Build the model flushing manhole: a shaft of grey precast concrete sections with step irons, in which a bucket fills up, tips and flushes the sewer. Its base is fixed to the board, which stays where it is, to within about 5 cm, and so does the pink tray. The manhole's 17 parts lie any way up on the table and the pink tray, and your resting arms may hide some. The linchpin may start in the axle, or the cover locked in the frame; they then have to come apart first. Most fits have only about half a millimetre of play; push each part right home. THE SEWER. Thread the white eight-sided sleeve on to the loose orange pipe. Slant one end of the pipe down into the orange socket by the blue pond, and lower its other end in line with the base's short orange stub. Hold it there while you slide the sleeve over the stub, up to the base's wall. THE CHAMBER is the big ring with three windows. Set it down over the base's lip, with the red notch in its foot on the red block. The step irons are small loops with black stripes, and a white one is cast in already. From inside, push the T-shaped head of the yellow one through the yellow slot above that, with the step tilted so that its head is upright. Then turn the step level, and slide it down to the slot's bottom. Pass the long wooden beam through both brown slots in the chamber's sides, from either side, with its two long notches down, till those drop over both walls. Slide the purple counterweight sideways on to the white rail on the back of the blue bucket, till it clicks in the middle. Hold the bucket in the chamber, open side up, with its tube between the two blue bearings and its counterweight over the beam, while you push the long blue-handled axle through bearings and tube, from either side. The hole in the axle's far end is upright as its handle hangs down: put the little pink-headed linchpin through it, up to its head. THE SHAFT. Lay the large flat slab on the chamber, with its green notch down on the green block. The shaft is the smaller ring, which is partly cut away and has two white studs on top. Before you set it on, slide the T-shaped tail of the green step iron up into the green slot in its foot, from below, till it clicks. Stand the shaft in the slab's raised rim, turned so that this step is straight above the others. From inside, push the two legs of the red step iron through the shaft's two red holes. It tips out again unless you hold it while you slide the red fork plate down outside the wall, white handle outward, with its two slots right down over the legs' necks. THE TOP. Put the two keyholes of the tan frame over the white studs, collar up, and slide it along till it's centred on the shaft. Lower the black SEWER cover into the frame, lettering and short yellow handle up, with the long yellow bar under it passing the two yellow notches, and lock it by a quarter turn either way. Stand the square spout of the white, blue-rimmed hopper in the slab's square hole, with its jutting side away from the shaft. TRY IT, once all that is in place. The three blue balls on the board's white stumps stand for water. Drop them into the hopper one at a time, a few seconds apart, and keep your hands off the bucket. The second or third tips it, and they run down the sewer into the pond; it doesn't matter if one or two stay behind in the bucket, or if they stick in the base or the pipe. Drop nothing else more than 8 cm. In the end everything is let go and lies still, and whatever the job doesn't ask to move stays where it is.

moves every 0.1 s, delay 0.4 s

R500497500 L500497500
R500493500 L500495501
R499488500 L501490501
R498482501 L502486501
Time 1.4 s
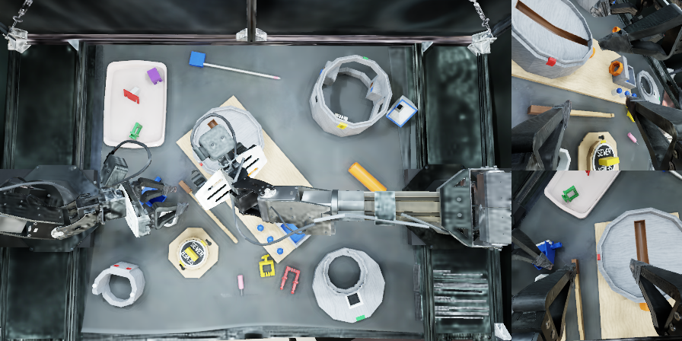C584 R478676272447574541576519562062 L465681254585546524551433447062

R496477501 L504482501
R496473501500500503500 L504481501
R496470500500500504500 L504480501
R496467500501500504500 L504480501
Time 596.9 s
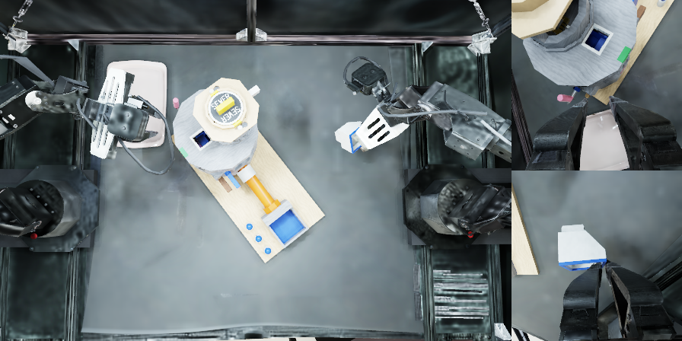C584 R559681287487599503564506576003 L456664288557582499474516405024

R450476486516459501498
R449475486517459501498
R447474484519459500498
R446473482520460500498
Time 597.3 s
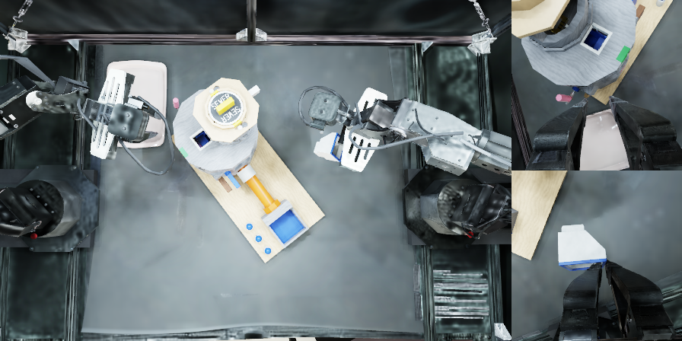C584 R546675283485598510522494597003 L455664288556583498474516405024

R444473480520461501498
R444472479521461501498
R444472479522462500498
R443471478523462500498
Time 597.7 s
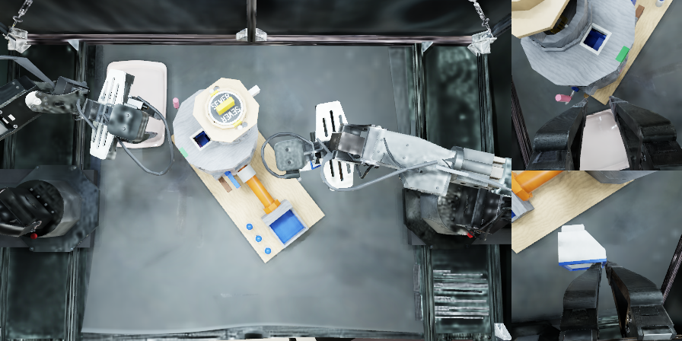C584 R529669278479596521469473591003 L455664288557582498474516405024

R443472478524463499498
R444473479525464499498
R445474482526465498498
R446476485526466497498
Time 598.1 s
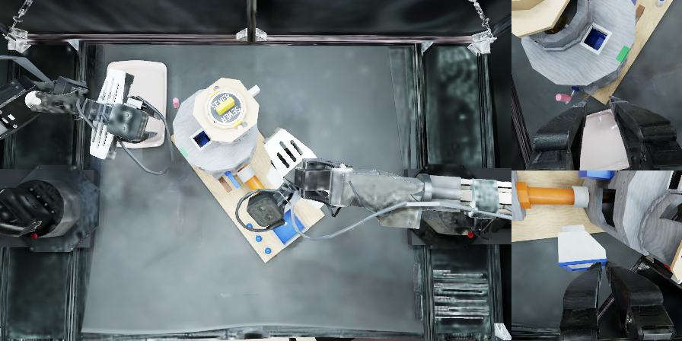C584 R508661270467589532426454549003 L455664288557582498474516405024

R448479493527468495498
R450482499528469494498
R455488514528472490498
R459494526528474488498
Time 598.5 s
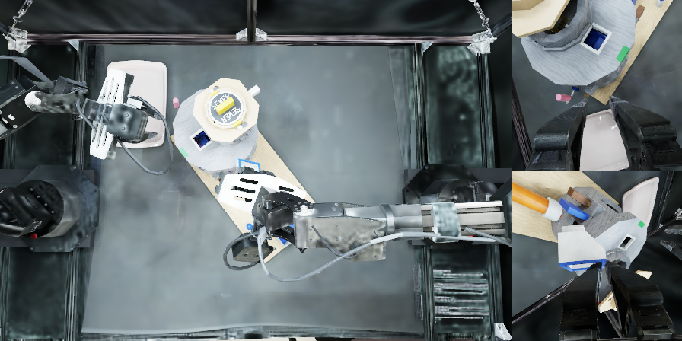C584 R491656265458581540412453502003 L455664288557582498474516405024

R470497533523481488498
R478497538518487490498
R487497531512493494498
R492495524507496497498
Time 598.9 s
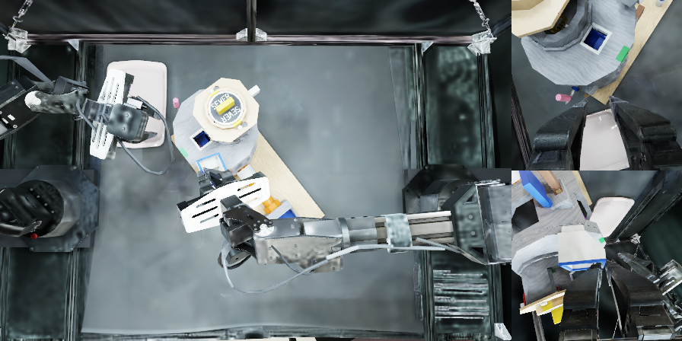C584 R475656267452574548415476453003 L455664288557582498474516405024

R496493515503498500498
R498493510
R499492507
R500492506
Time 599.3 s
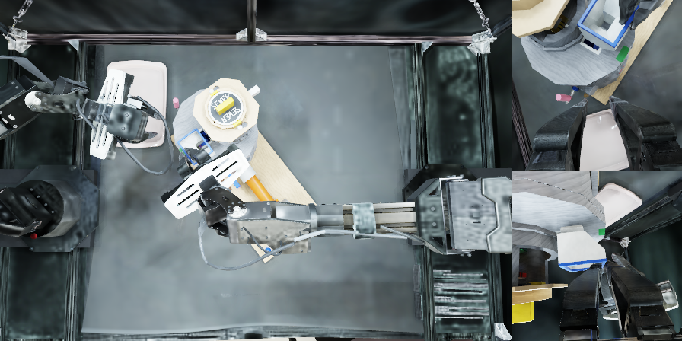C584 R469658276454571553422495438003 L455664288557582498474516405024

R500492505
R500492505
R500492505
R500493504
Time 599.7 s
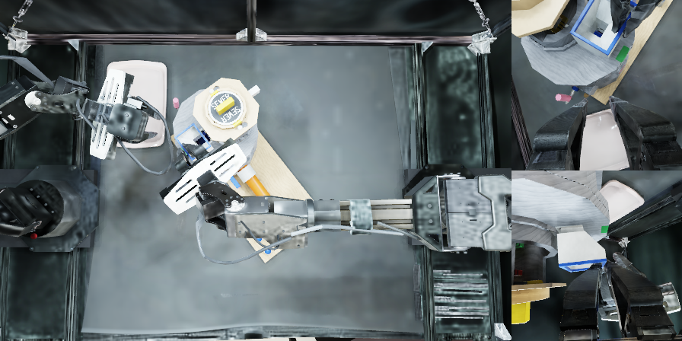C584 R469658277453570553422496437003 L455664288557582498474516405024

R499493500
R499494498
R499495497
R499495498
R499496498
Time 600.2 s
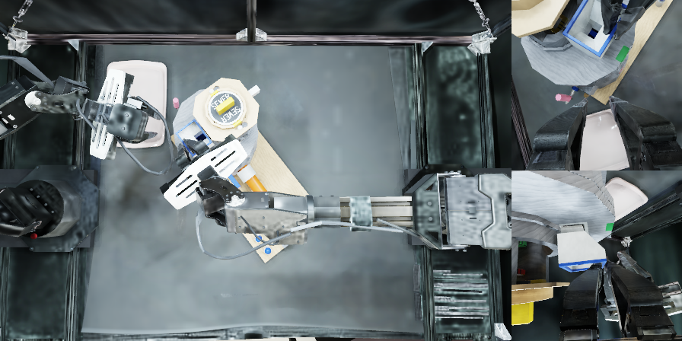C584 R469658279454570554421496438003 L455664288557582498474516405024

R500497498
R500497499
R501498499
R501498499
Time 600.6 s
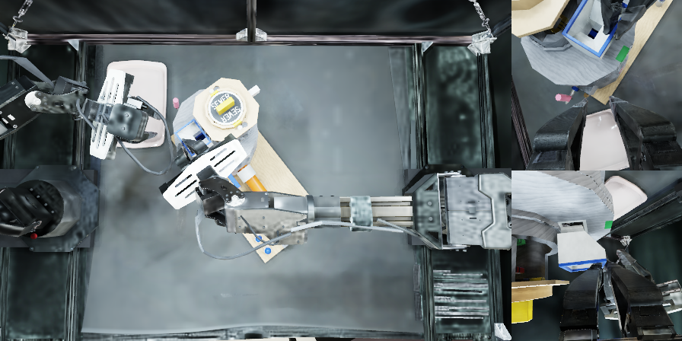C584 R469657279453570554421495438003 L455664288557582498474516405024

R500497499
hold
hold
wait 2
R502500500
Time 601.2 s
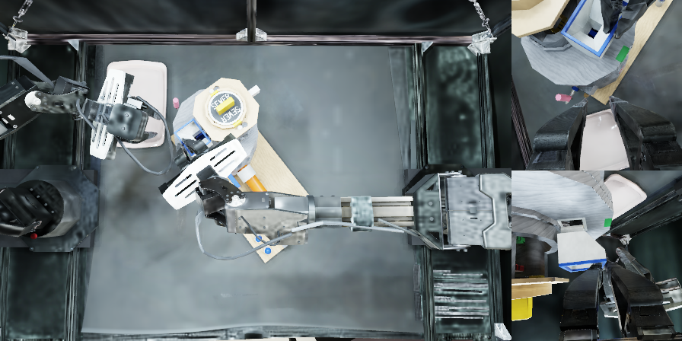C584 R469657279453570554422495438003 L455664288557582498474516405024

R503503501498499501498
R503503501
R503506501
R502506502
R502506504
R502506504
R502506504
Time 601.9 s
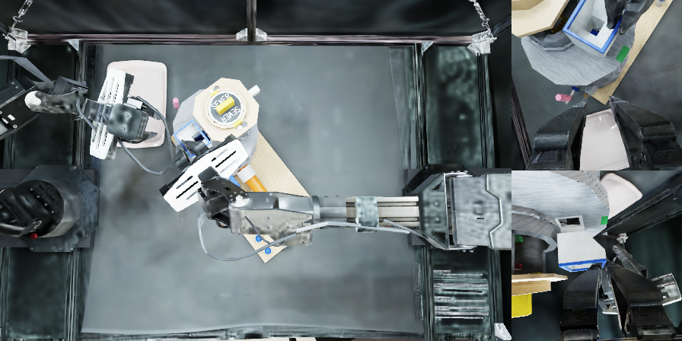C584 R469655278450569552423492437003 L455664288557582498474516405024

R502506503
R502505503
R501502502
hold
hold
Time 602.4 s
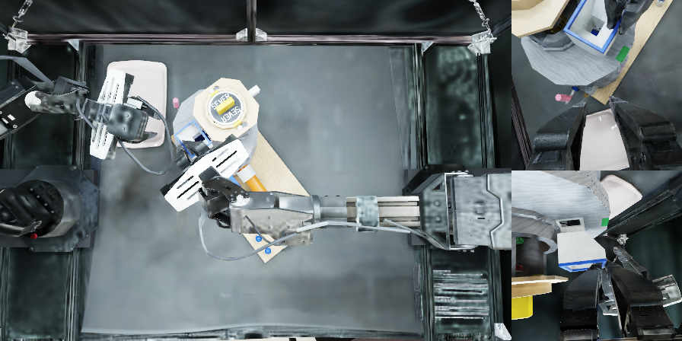C584 R469657278451570552423493437003 L455664288557582498474516405024

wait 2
R499501500
R499502501
R499503501
R499502501
R499503500
R500502501
R500503500
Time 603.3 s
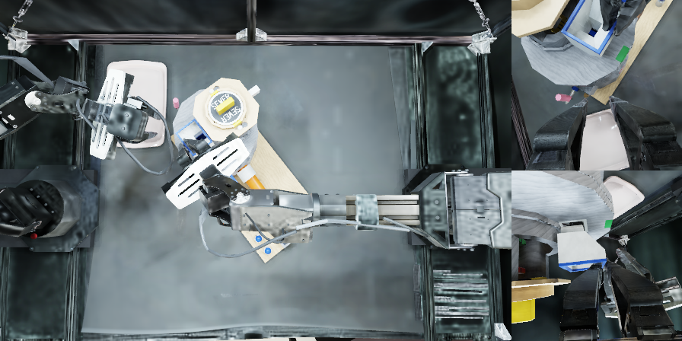C584 R469657279451570552422493437003 L455664288557582498474516405024

R499503500
R499502499
R500502500
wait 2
R500502500
R499503500
R500503500
R499503499
R499503500
R499504499
R499504500
R500504500
R500503500
R500503500
R500502499
hold
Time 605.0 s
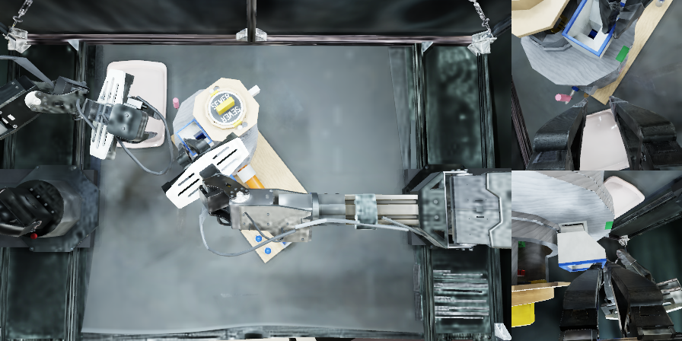C584 R469658279451570552422493437003 L455664288557582498474516405024

hold
hold
hold
R500503500
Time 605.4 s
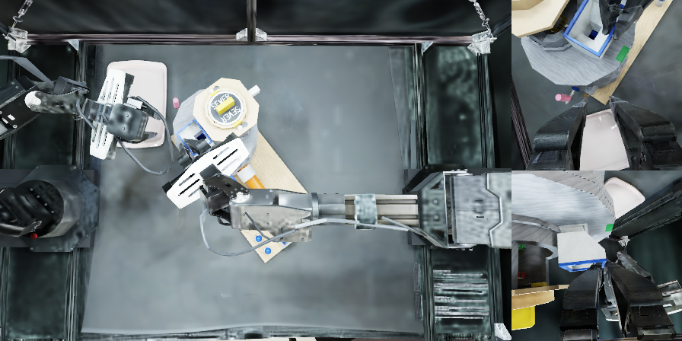C584 R469659279451570552422493437003 L455664288557582498474516405024

R500505500
R500506500
R500507499
R499508498
R499508499
R499505499
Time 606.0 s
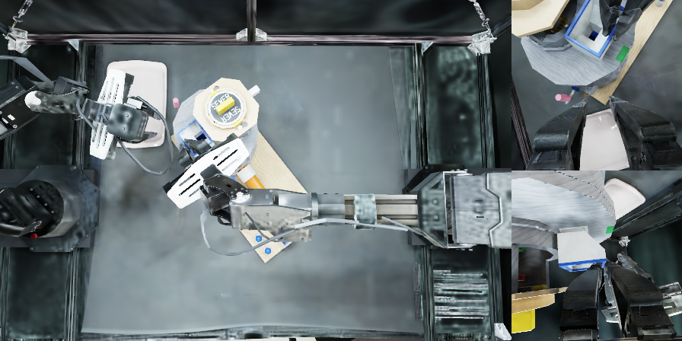C584 R469660279451570552422493437003 L455664288557582498474516405024

R500503499
R500502499
hold
R500502499
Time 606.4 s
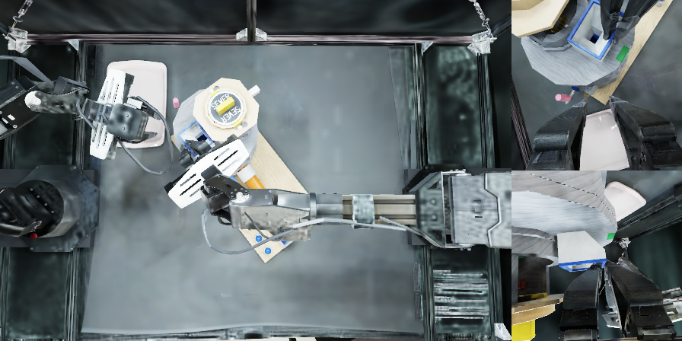C584 R469662279451570552422493437003 L455664288557582498474516405024

R500502499
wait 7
R500501500500501500516
R500501500500501500516
R501502501500500499512
R500498501
R500497500
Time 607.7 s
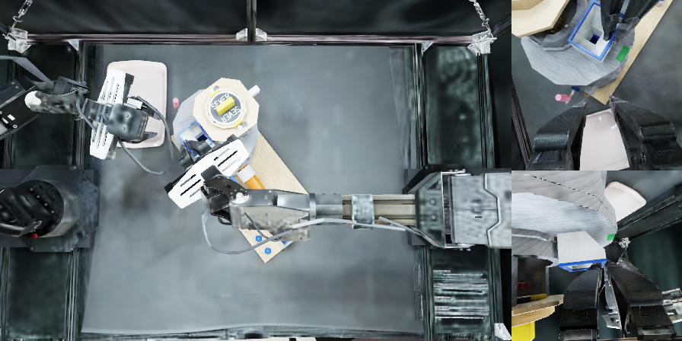C584 R469662279451570552422492437006 L455664288557582498474516405024

R500497500
R500497500
R500497500
R500497500
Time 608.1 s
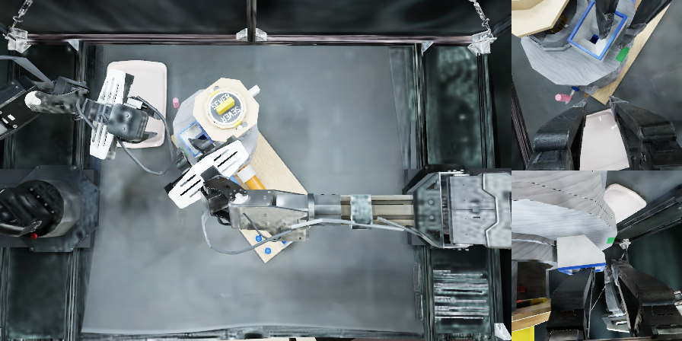C584 R469663279452570552422493438017 L455664288557582498474516405024

R500497500
hold
hold
R500498500
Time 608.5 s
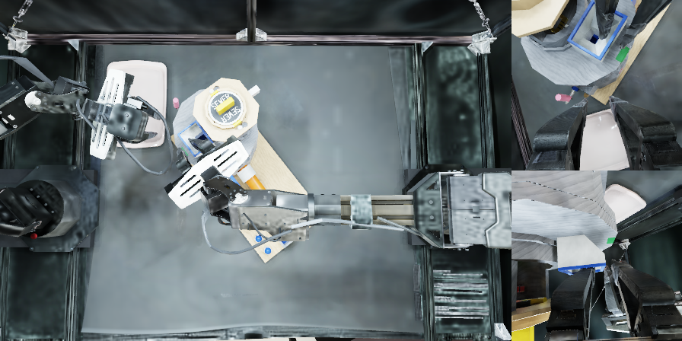C584 R470662279452571552422493438017 L455664288557582498474516405024

hold
R500498500
R500498500
R500498500
R500498500
R500498500
R500498500
R501496498
R503495497
R507490494
R510487490
R518479485497501501500
R525472482494502502500
R539464481488503505500 L501501490501507502500
R549460481484504508500 L503501479503515505500
R558460480480505509500 L505503465506528508500
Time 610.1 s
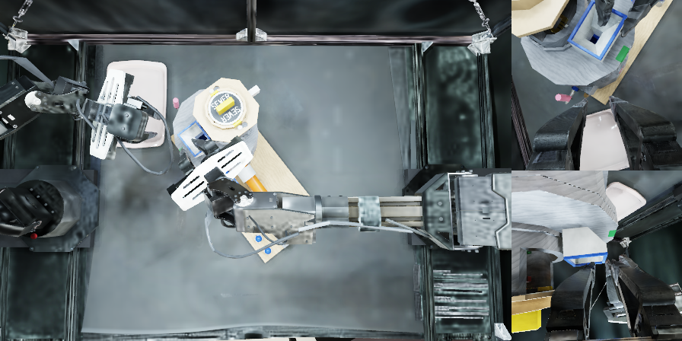C584 R473658277452571552422492438017 L455664288557582498474516405024

R562463478479505509500 L507502456508538510500
R565471477478505509500 L511502455509544509507
R566476477478505508500 L513504457509546508507
R567483476477504508500 L518506461509547506500
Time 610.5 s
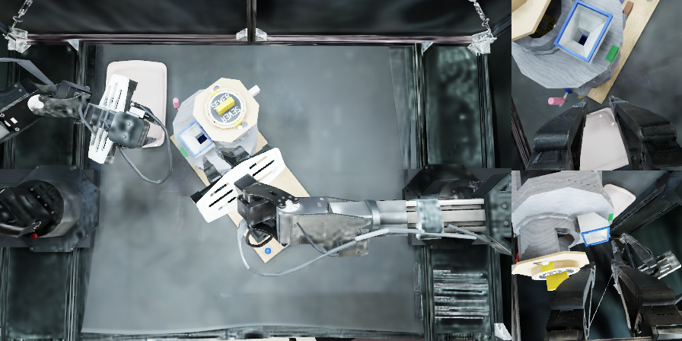C584 R488642270447574541421474445017 L455666282551586492459516410024

R568489475477503507500 L522507463509547504500
R566496474477503506500 L529509466509547503500
R564501473477503506500 L533511467509547502500
R550507477481502504500 L540515468510547502500
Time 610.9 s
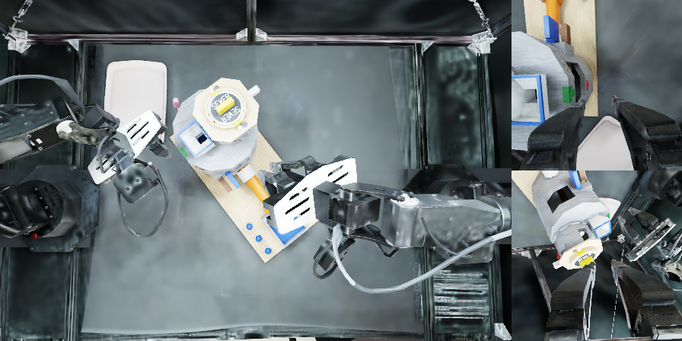C584 R512629261439575524423451459017 L459668266533592478416518449030

R537510482485501502500 L545518468511546501500
R517514489491501498500 L552523467513545501500
R502515496495501496500 L557527466515545501500
R495516499498501495500 L557533466516540501500
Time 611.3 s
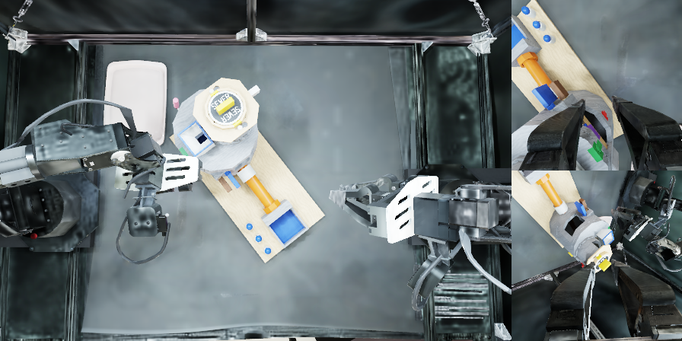C584 R537623252430571506430433476017 L470673255515595474402517507030

R493515500499501496500 L554536468516535500500
R493514500499501496500 L541533475513526499500
R493513500499501496500 L529527483510518498500
R494510500499500497500 L517513492505509498500
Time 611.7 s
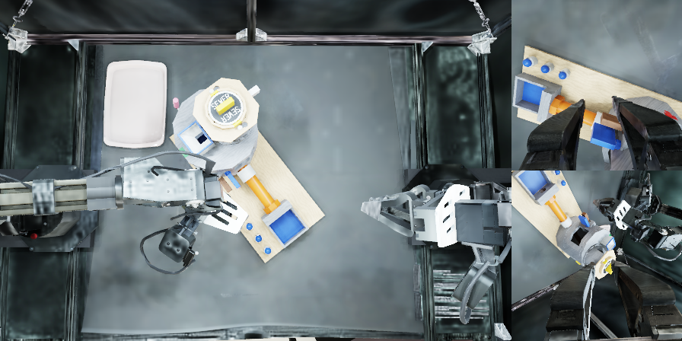C584 R542623250429570501431430481017 L489684243501599486420509559030

R496507500 L509502498503504498500
R498504500 L504495500
L503494499
L503494499
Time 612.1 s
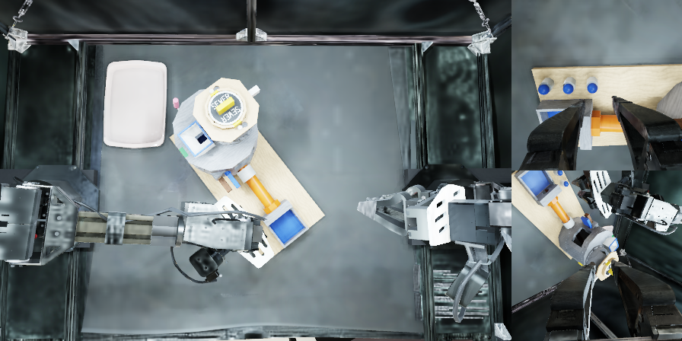C584 R541625250430572501429432481017 L500696236498600498437500577030

L503493498
L502494498
L501495498
L501496499
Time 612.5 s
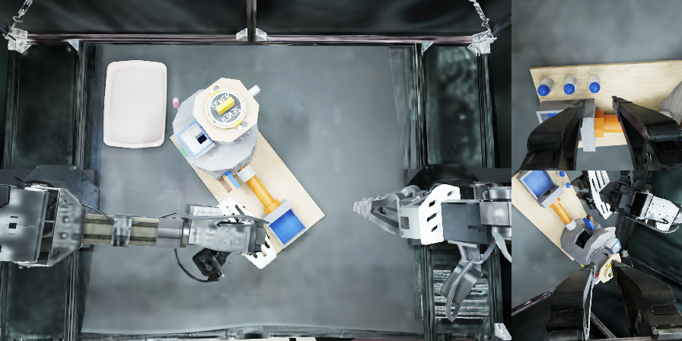C584 R541626250431572501429432482017 L500696237499600500437500578030

L501496500
L501496500
L500497500
L500498500
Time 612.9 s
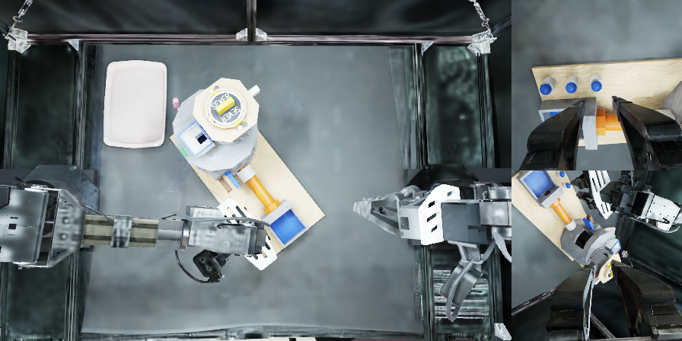C584 R541626250431572501429432482017 L501696236499600500438500578030

hold
hold
hold
L499506501499499501500
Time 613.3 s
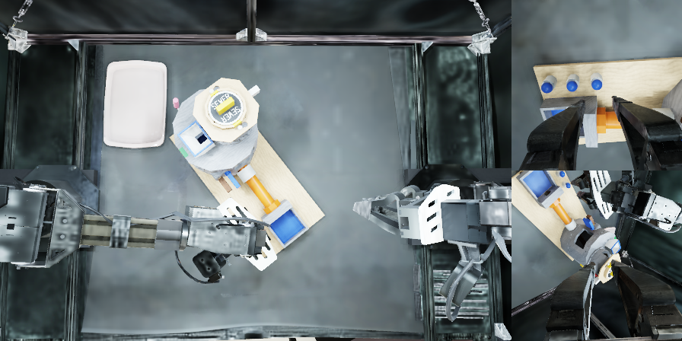C584 R541626250431572501429432482017 L501695236500600500438500578030

L499512502
L498517502
L497520502
L496523503500499503500
L496522503500499503500
L495518502500499503500
L495517502500499503500
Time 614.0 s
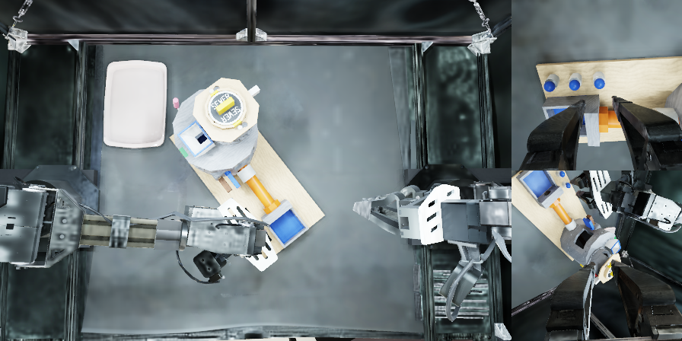C584 R541626250431572501429432482017 L502696236502600499438502578030

L495517503500499503500
L495519503500499503500
L494519503500499503500
L495516503500499503500
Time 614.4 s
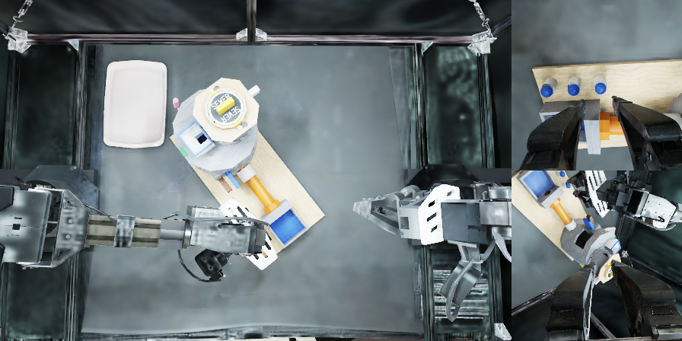C584 R541626250431572501429432482017 L502699236502600499438502578030

L495513503
L495512503500499503500
L495512503500499503500
L494511503500499503500
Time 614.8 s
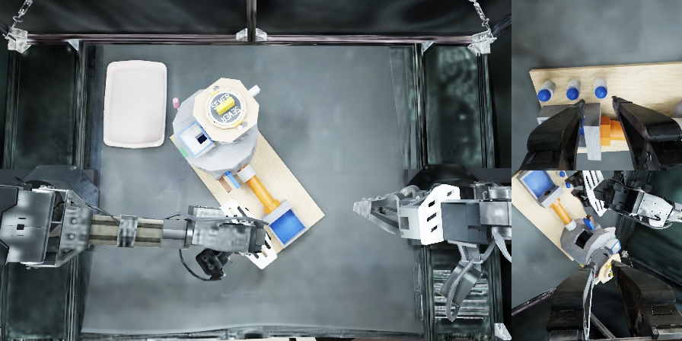C584 R541626250431572501429432482017 L502701236502600499438502578030

L494511503500499503500
L496508502
L498505502
L499502502
hold
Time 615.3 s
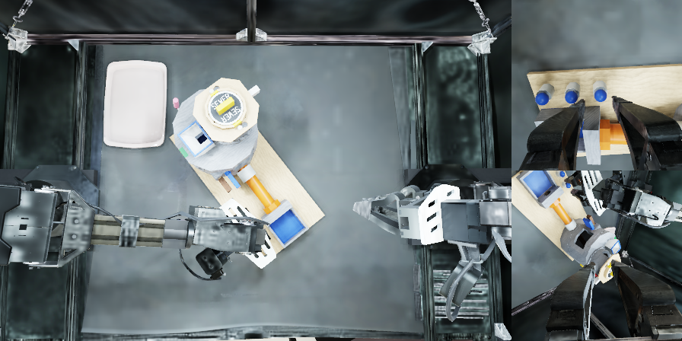C584 R541626250431572501429432482017 L501703236500600499438501578030

hold
hold
L500500500500500500470
L500500500500500500470
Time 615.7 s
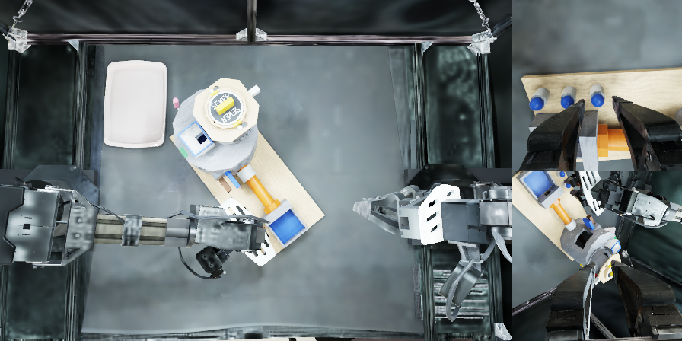C584 R541626250431572501429432482017 L501704236499600499437500578030

L500500500500500500483
L499500501500500500487
L500500501500500500487
L499500501500500500487
L499500501
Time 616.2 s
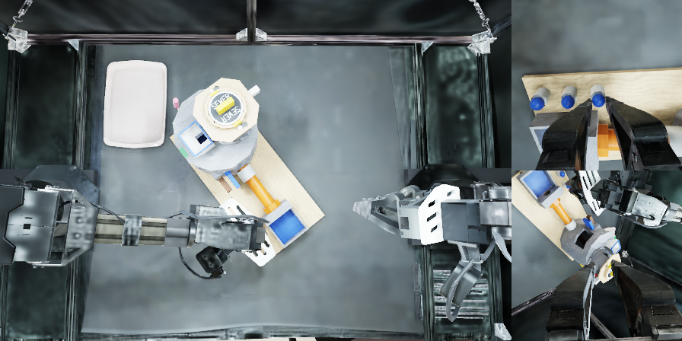C584 R541626250431572501429432482017 L501704236500600499437501578013

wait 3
L500496500
L500492500
L500483500
L499474501
L492455510499498501490
L485439517498497502490
L480432526497496499490
L478430531497497496490
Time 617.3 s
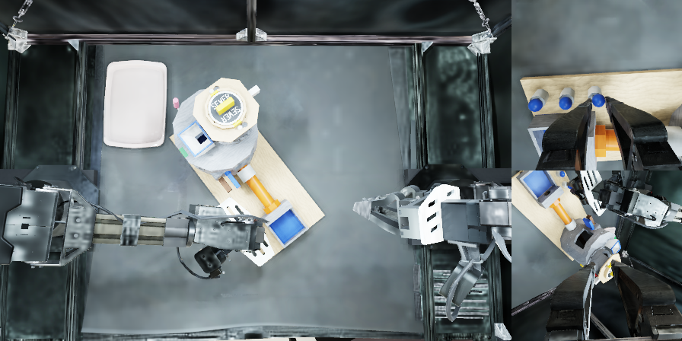C584 R541626250431572501429432482017 L499702237497600499437498578013

L477433536498497492490
L476438538499498489490
L477443545501498486490
L479448549503497484490
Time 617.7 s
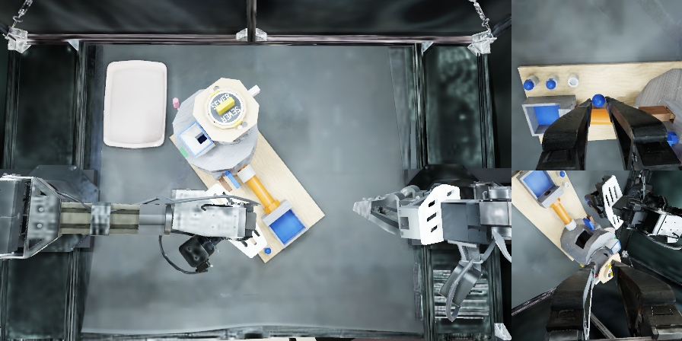C584 R541626250431572501429432482017 L492682246495600497434499575013

L479460554504496490490
L479470557505496496490
L481493546501495508490
L485506534498494515490
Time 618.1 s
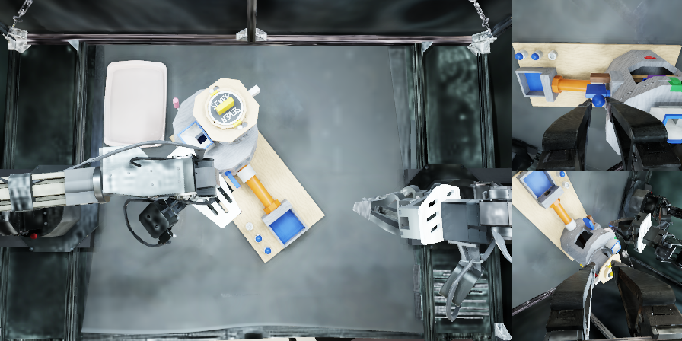C584 R541626250431572501429432482017 L483662262510599498433508574013

L493514516497497512490
L500514505498500505490
L505507500
L504505499
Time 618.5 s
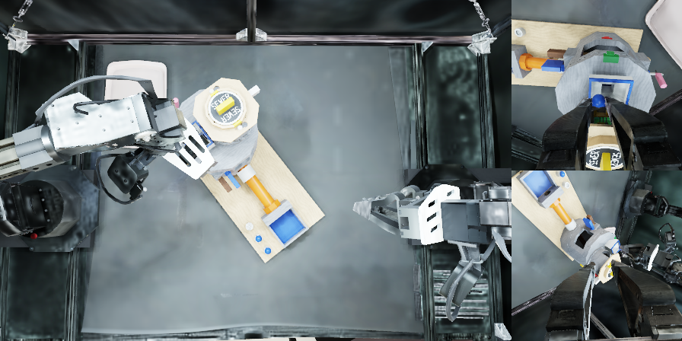C584 R541626250431572501429432482017 L474658280504600501428502569013

L503504499
L503503498
L503503498
L503502498
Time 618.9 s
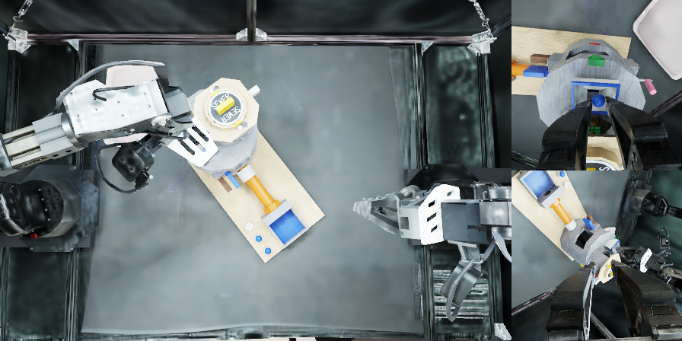C584 R541626250431572501429432482017 L473660281500600500427500569013

L503501499
L503500499
L502499499
L502499499
L502499499
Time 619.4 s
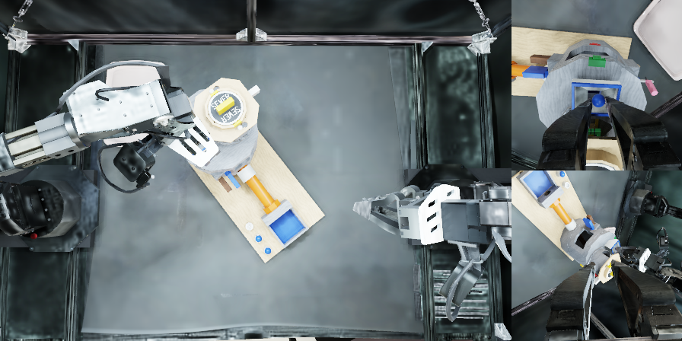C584 R541626250431572501429432482017 L474661281499600499427500569013

L502499500
L501498500
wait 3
L500499500501500500514
L500499500501500500509
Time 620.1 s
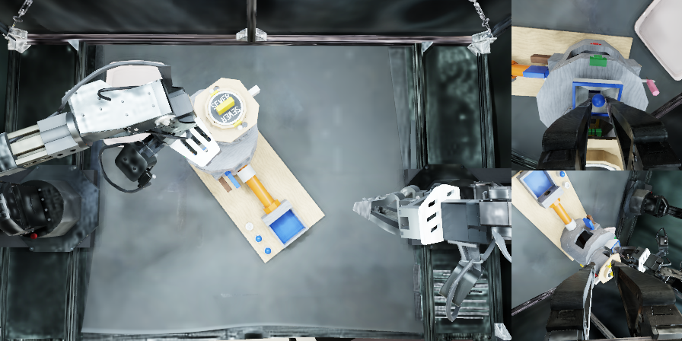C584 R541626250431572501429432482017 L474661281500600499427500569013

L500499500500500500506
hold
hold
hold
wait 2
